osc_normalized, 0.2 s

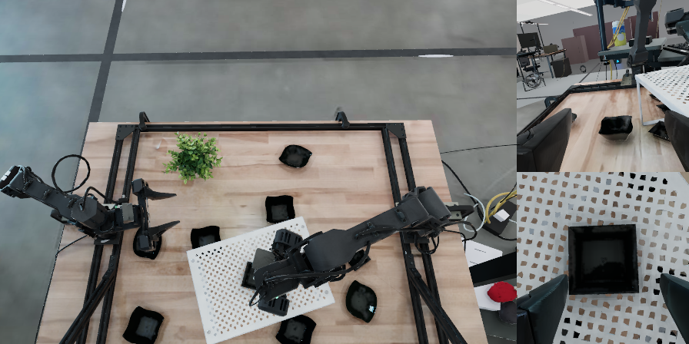R -156 -14 207, 8 43 -90, 96 -26 -4, 66. L 2 223 214, 19 -98 3, -97 -19 -17, 66. Camera -292 2 1054, 43 1 -90, 0 -100 -1

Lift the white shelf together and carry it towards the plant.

[0.019, -0.053, 0.045, 0.021, 0.028, -0.017, -0.66, -0.023, -0.001, 0.006, 0.005, -0.019, 0.001, -0.66]
